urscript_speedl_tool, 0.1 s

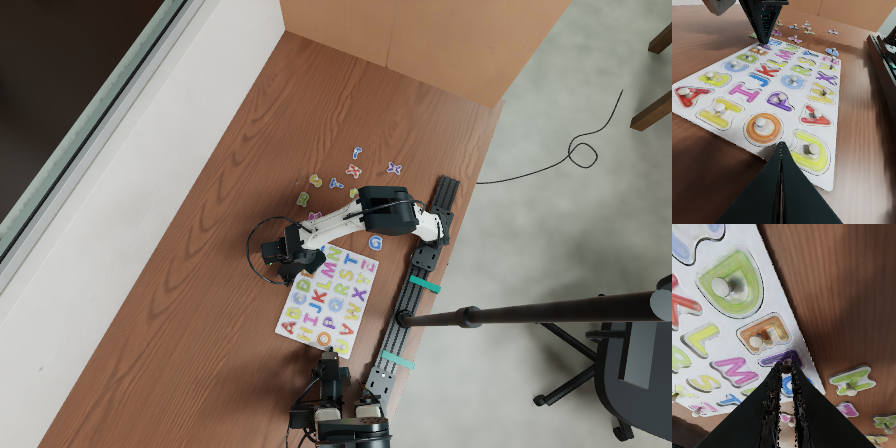R -75 1092 215, 4 100 -1, -74 3 67, 11. L -8 1096 -47, 1 47 88, 99 -13 6, 0. Camera 1115, 0 96 29, 100 0 0

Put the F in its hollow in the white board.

speedl(in_tool([0.018, 0.009, -0.141, -0.18, 0.26, 0.20]), a=5) # right
rq_move(184) # right
speedl(in_tool([0.000, 0.000, 0.000, 0.00, 0.00, 0.00]), a=5) # left
rq_move(255) # left
